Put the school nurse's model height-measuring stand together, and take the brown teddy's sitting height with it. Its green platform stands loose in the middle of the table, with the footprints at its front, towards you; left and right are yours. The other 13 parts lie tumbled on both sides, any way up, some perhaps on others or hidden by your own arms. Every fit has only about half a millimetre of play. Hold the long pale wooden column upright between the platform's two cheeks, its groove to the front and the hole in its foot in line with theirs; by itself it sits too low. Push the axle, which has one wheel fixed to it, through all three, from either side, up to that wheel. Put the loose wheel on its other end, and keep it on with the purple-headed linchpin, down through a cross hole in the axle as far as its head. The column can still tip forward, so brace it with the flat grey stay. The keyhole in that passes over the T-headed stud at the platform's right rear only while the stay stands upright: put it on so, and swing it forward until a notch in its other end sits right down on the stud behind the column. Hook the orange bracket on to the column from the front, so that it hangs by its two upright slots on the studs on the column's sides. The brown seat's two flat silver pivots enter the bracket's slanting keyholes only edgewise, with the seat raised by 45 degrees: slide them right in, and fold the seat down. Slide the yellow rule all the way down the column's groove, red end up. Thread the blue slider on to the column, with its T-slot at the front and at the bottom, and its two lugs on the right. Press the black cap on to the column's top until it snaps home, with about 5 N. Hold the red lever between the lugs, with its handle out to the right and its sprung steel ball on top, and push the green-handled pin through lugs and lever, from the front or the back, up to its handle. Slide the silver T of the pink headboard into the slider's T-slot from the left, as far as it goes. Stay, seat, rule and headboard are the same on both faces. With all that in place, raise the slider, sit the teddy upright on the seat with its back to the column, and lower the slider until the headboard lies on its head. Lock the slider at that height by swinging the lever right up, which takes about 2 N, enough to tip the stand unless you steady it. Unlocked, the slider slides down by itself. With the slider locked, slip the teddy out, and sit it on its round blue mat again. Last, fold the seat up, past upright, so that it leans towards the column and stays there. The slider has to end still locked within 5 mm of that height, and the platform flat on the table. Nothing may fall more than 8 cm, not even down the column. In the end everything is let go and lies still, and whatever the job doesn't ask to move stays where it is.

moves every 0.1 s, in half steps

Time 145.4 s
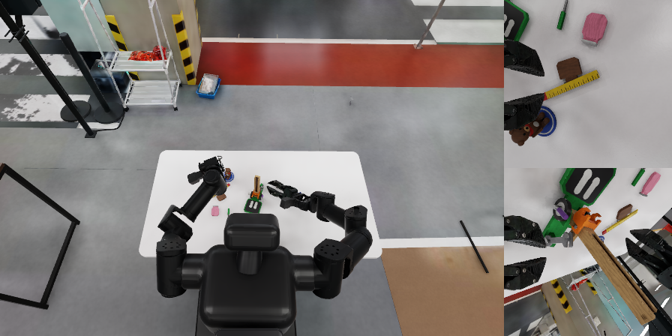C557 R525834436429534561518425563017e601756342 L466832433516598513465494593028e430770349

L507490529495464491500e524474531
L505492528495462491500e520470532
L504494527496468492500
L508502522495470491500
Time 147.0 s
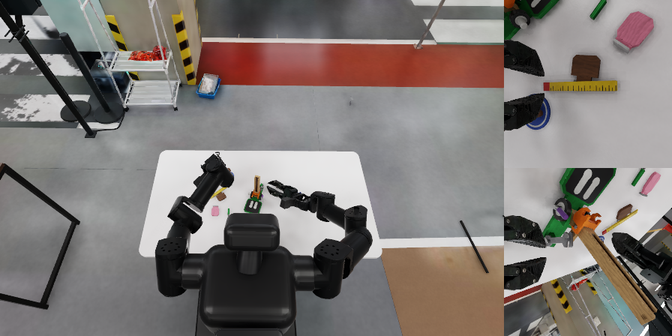C557 R525834436429534561518425563017e601756342 L470839440522597514437504577028e440763356

L493498502
hold
hold
hold
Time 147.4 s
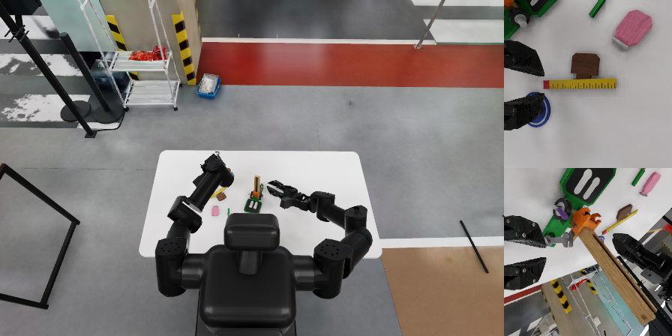C557 R525834436429534561518425563017e601756342 L470839441521597514437503577028e439762356

hold
hold
hold
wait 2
L503512500
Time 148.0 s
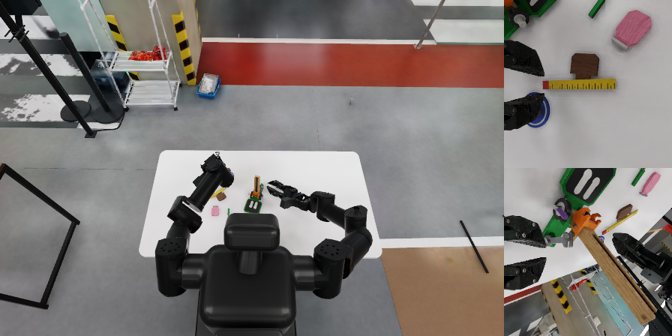C557 R525834436429534561518425563017e601756342 L469839441521597514437502577028e439763356

L504520498
L505522494
L503520497498498499500
L504518498
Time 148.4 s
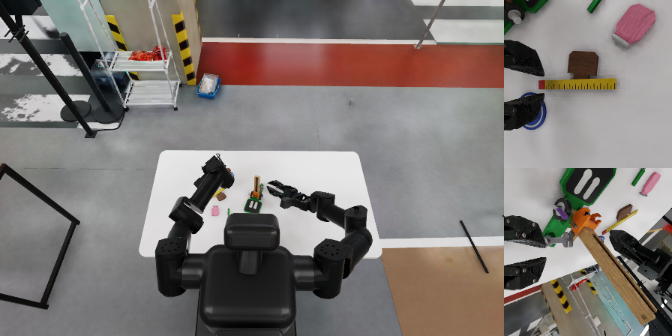C557 R525834436429534561518425563017e601756342 L470842441521597515436502577028e441763356

L504518498
L504514498
L503510500
L505506504e499490507
